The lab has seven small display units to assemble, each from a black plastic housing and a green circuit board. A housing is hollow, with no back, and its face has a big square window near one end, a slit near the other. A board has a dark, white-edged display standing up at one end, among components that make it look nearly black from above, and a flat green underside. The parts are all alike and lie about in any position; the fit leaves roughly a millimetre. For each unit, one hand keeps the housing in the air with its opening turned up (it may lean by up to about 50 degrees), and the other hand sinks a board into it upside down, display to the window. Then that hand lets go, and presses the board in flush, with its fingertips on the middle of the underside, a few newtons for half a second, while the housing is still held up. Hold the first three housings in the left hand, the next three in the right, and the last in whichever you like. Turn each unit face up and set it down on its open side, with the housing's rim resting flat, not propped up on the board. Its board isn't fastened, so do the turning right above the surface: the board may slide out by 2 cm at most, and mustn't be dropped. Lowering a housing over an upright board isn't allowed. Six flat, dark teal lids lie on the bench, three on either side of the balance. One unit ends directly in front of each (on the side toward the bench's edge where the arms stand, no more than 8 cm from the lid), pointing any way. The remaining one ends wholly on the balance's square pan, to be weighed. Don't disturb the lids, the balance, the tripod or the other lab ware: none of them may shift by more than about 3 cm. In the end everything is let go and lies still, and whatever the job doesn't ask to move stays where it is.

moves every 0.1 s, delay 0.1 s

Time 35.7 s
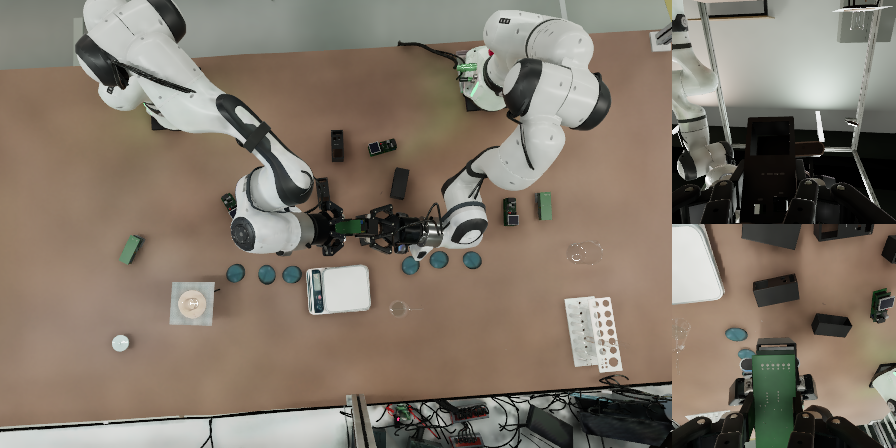C583 R513803280562578512494490599035e403719365 L518812281404470503497500400041e620737344

hold
hold
hold
hold
hold
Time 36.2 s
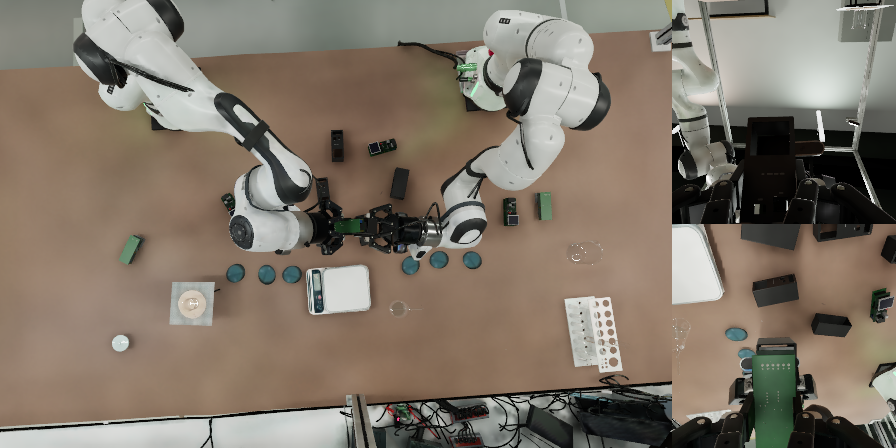C583 R513802281562578511494490599035e402718366 L517812282405470503497500400041e620737344

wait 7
R501501500
R501502500499500500490
R502503500
R502504501499501501490
R502505501499502501490
R502505501498503501490
R502506502498503501490
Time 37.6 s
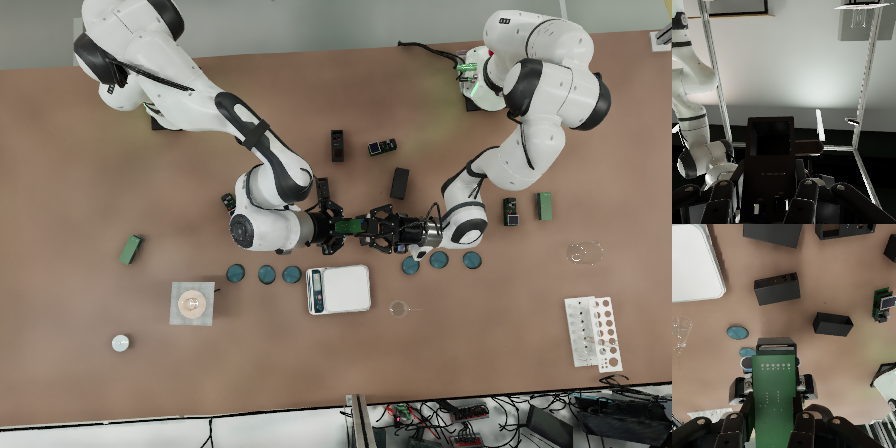C583 R513802281562578510494492599035e402718366 L517812282405470503497500400041e621737344

R502507502498504501490
R500506503499503501490 L498501502
R499505503 L497500502
R498504503 L497499502
R498504503 L497499502
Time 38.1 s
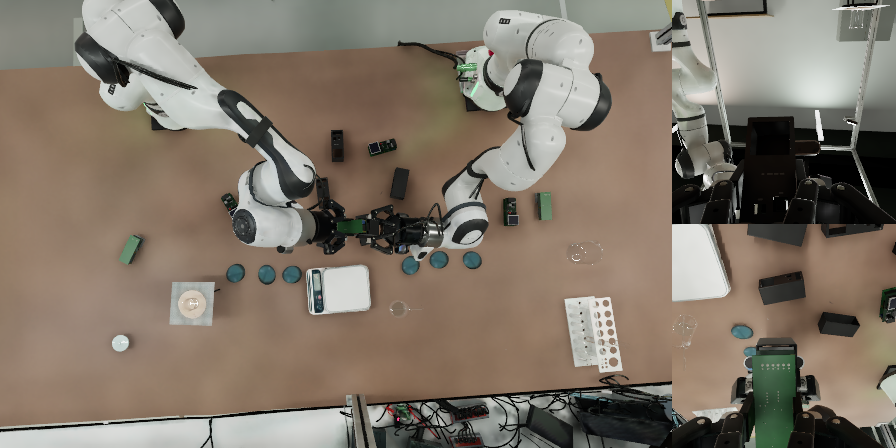C583 R514803280562578507495494600035e403718367 L518812281405470502498500400041e621737344

R498504503 L497499502
R498503503 L497499502
R498503503 L497499502
R498503503 L497499502
R498503503 L497499502
R497502503502501500490 L497499502
R496501503 L497499502
R496500503502500499490 L497499502
R495499503503499499490 L497499502
R495497502503498499490 L497499502
R494497502503498498490 L498499502
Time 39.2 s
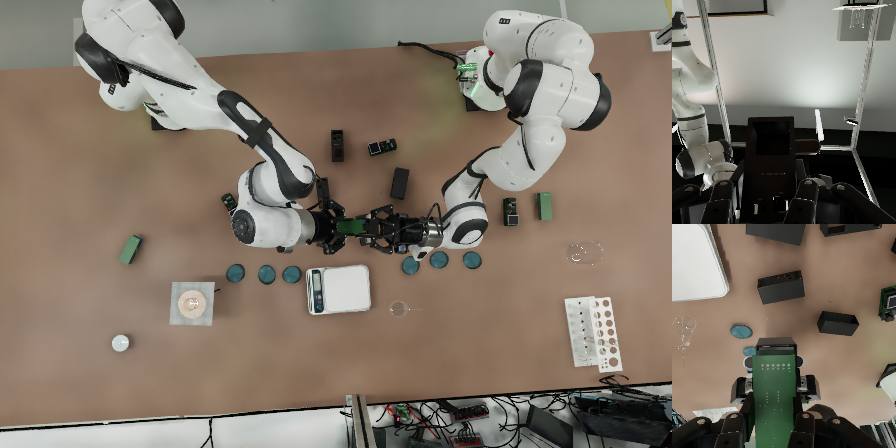C583 R514803281563577508496493600035e403718367 L518812281405470502497500400041e621737344

R494496501503498498490
R495497501502498499490
R495497501
R496497500
R496497500
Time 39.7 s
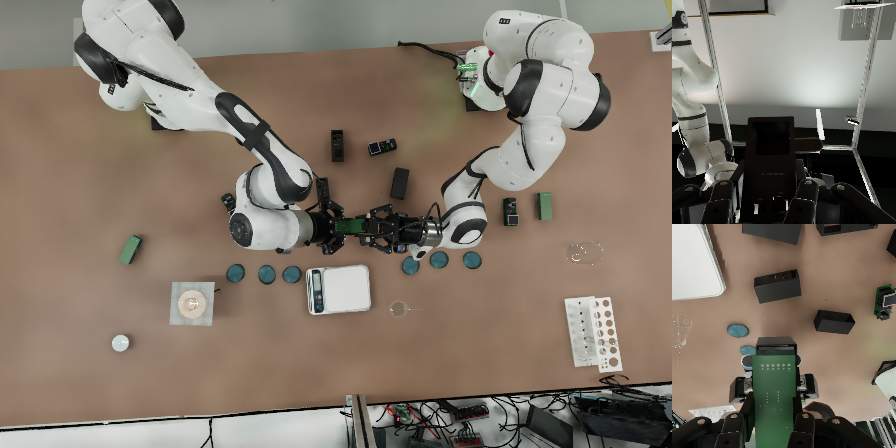C583 R514803281564576510494492599035e402718366 L517812282405469503497500400041e621737344

R496497500
R497497500
R498498500 L501501499
R498499500 L502502499
L502503499
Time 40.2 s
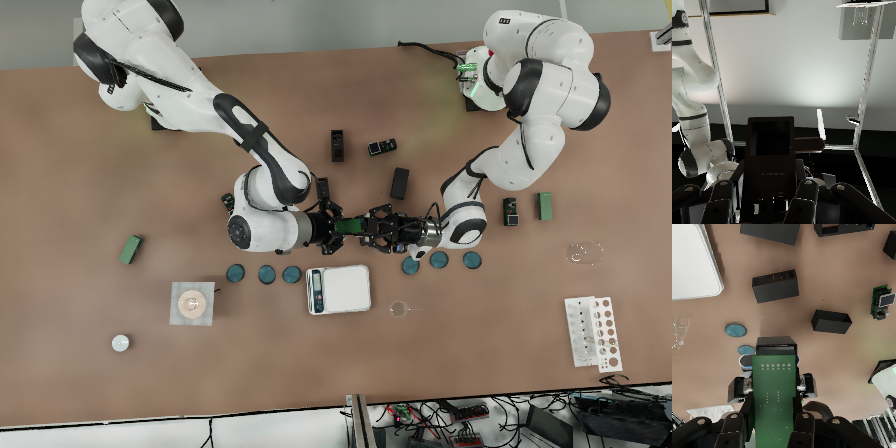C583 R513802281564576511493491599035e402718366 L517811282405469503497500400041e620737344

L502503499
L502503499
L502503499
L502503499
L502503499
L502503499
L502503499
L502503499
L502503499
L502503499
L502503499
R499500500 L502502499
R500501500500502500490 L502502499
R501502500 L502502499
R501503500500503500490 L502502499
R502503500499504500490 L502502499
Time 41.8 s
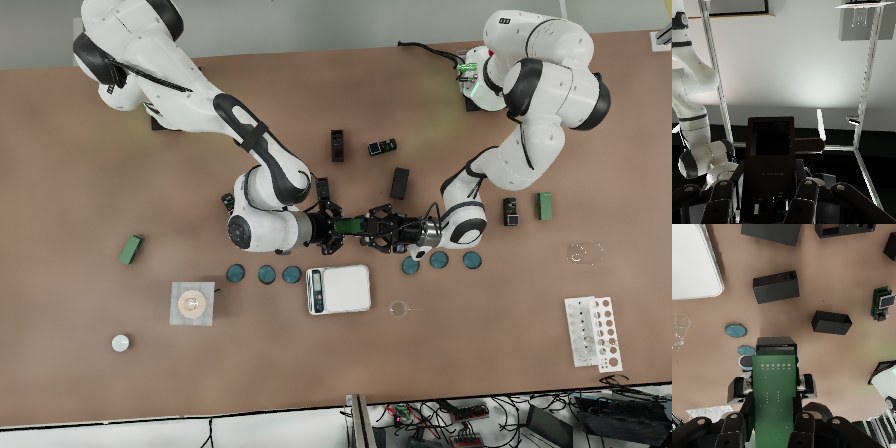C583 R513802281564576511493491599035e402718366 L517811282405470503497500400041e620737344

R503504501499504500490 L502501500
R503504502499504500490
R503504503499504500490
R503503504500504500490 L498497502
R504503505500503500490 L497495502
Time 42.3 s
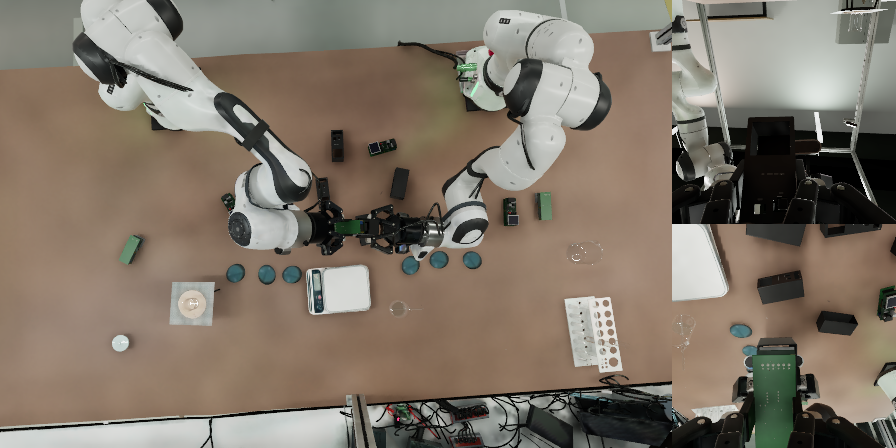C583 R513803280564577508495493600035e402718366 L518813281404471502498500400041e621737344

R504503504 L497495502
R504503504 L497495502
R504503504 L497495502
R503503504 L497495502
R503503503 L497495501
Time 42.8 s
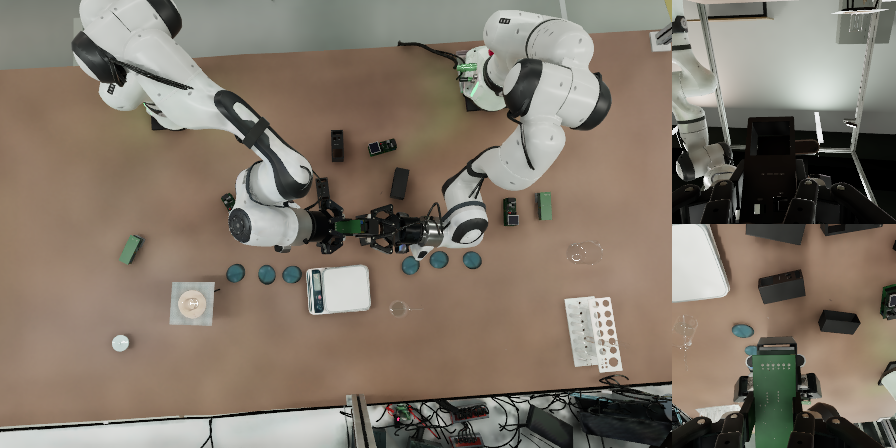C583 R513803280564577507497494600035e401717367 L518813281404471502498500400041e621737344

R502502503 L498495500
R502502502 L498495500
R502502502 L498495500
R502502502 L498495500
R501501502 L498495500
R500500502501499500490 L498495500
R500500501501498501490 L498496500
R499500501501497501490 L499497500
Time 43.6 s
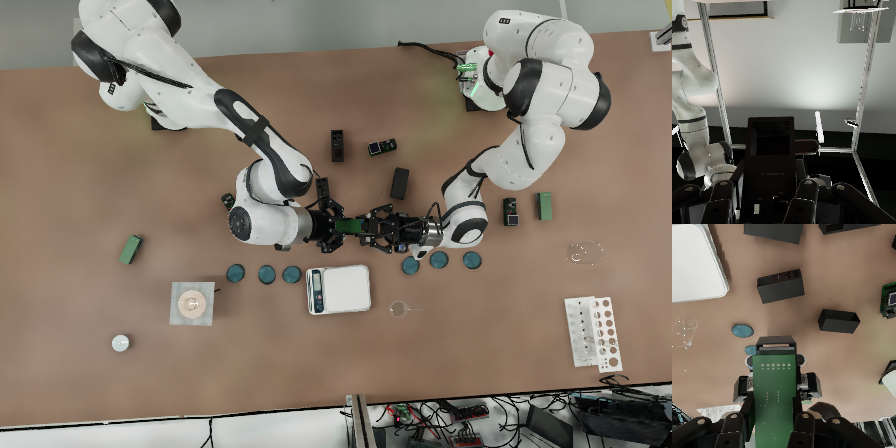C583 R513803281564576506498493600035e401717367 L518813282404471502497500400041e620737344

R499500500502497502490 L499498499
R498499499502497502490
R498499498502496502490 L501499498
R498499498501496502490 L501500497
R498499498501496502490 L502501497
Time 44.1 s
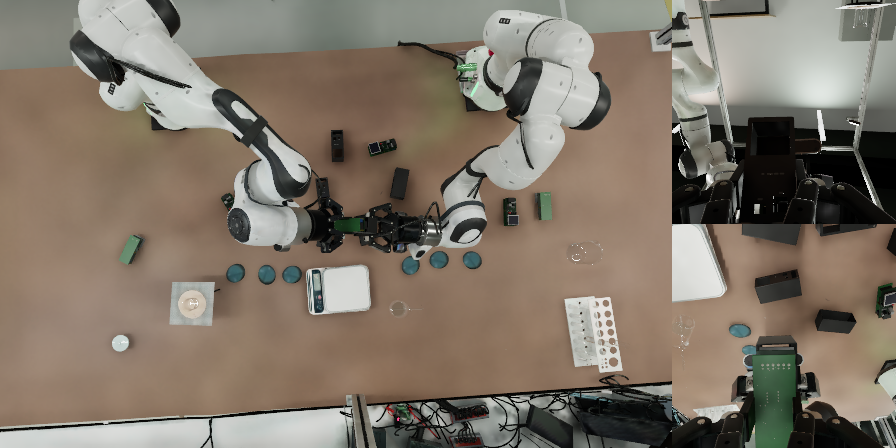C583 R513802281564576508496492600035e401717367 L517811282405470503497500400041e620737344

R498500497501496502490 L503502497
R499501498501497502490 L503503497
R499501498501497502490 L503503498
R499501498501497502490 L503503497
R499501497501497502490 L503503498
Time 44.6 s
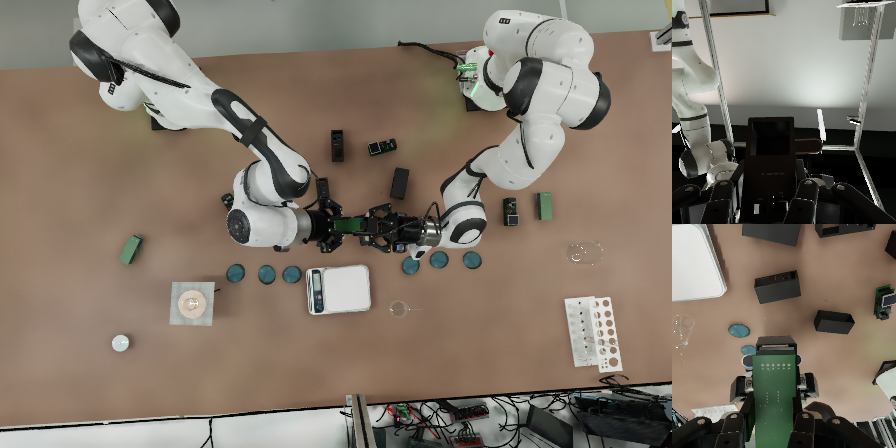C583 R513802281564577509495492600035e401717367 L517811282405470503497499400041e620737344

R500502497502498502490 L503504497
R500502497 L503504497
R499502498 L503504498
R499502499 L502504498
R498502499 L501504499
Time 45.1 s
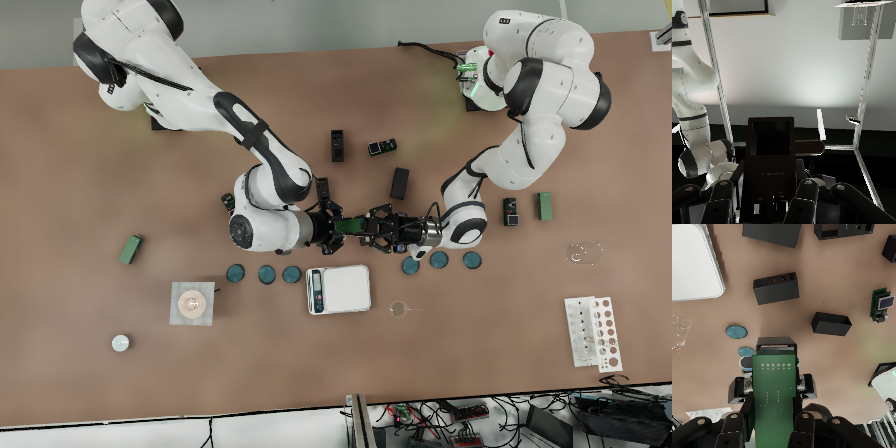C583 R513801281562578511493491599035e402718366 L517811282405470503497499400041e621737344

R498502500 L501504500
R498502500 L501503500
R498501500 L501503500
R498500500 L501502499
L500501500
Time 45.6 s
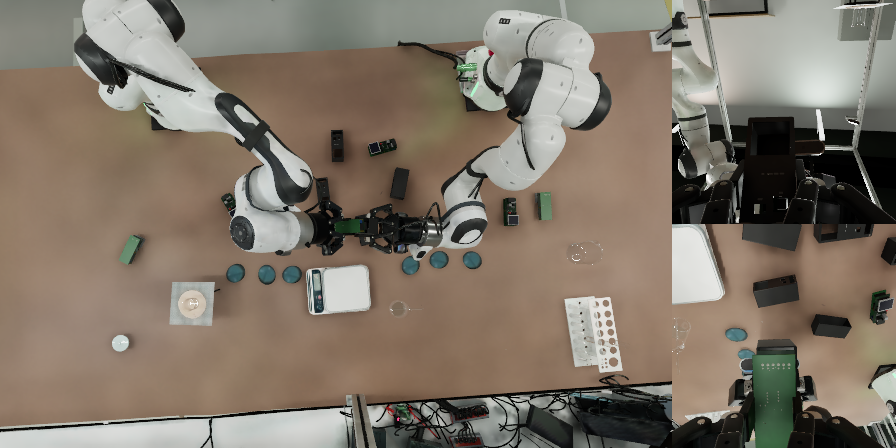C583 R513802281561578512493490599035e403718366 L517812282405470503497500400041e621737344

hold
hold
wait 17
R502501501499499499490
R502502501
R503503501
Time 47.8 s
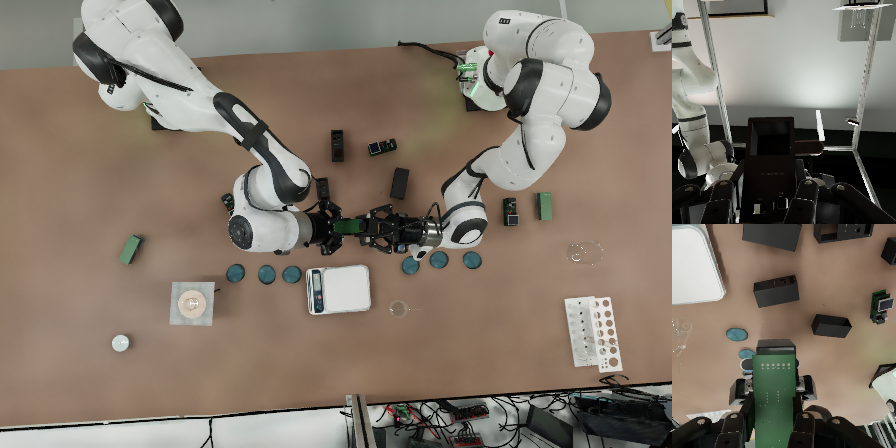C583 R512802281562578511494491599035e402718366 L517812282405470503497500400041e621737344

R503503501498499499490
R504504501
R504504501499501500490
R504504501499502500490
R505505501 L499498500
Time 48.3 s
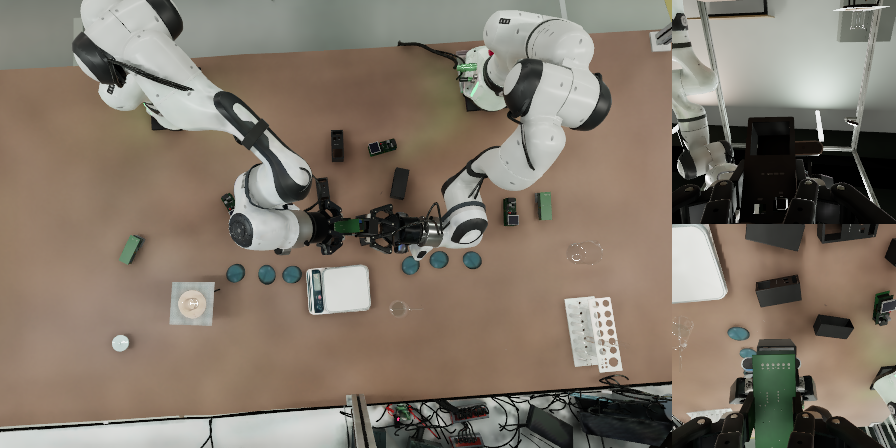C583 R512802281562578510493493599035e402718366 L518812282405470502497500400041e621737344

R505505502498502500490 L499498501
R505505502498503500490 L499498501
R505504502 L499498501
R504503501 L498497501
R504503501 L498497501
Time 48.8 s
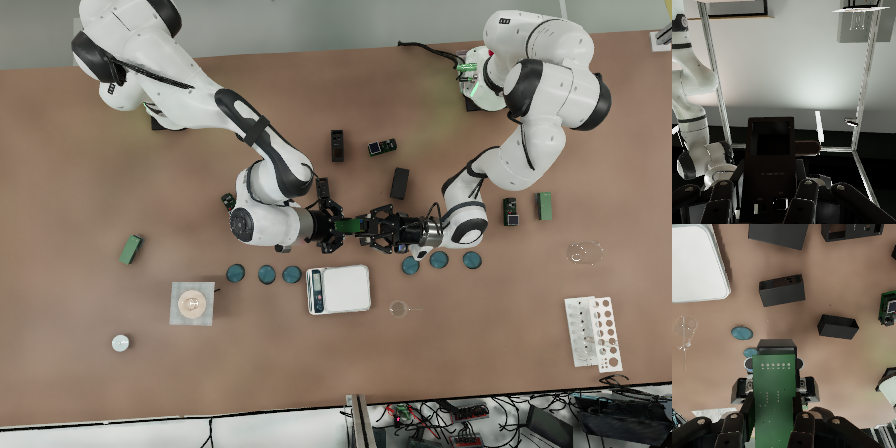C583 R513803281562578507495495600035e401717367 L518812282405470502497500400041e621737344

R504503501 L498497500
R504503501 L499497500
R504503501 L499497500
R503502501 L499497500
R503502500 L499497500
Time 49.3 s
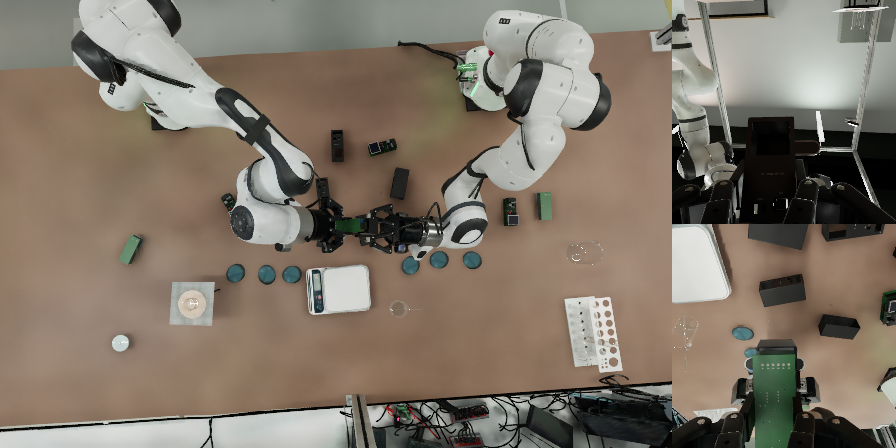C583 R513803281562578506496495600035e401717367 L518812282405470503497500400041e621737344

R502501500 L499498500
R502501500 L499498499
R502501499 L499498499
R502501499
R501501499
